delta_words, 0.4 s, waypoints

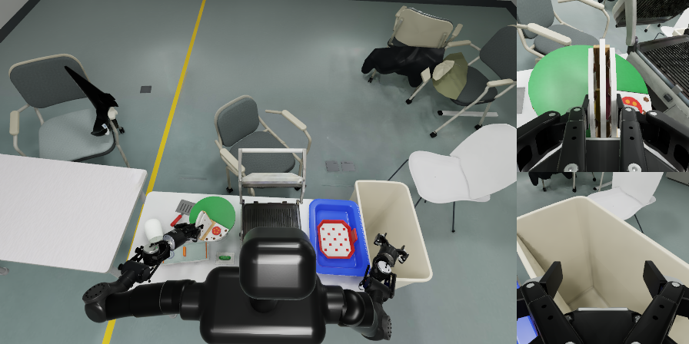R 668 1273 464, 59 44 68, 75 1 -66, 87. L -240 1213 502, 54 53 65, 83 -24 -50, 29. Camera 1423, 2 84 55, 100 -2 0

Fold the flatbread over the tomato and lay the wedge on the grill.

R right 0 open 1 L right 4 up 5 near 2 tipaway 9 cw 10 tipleft 12 close 29
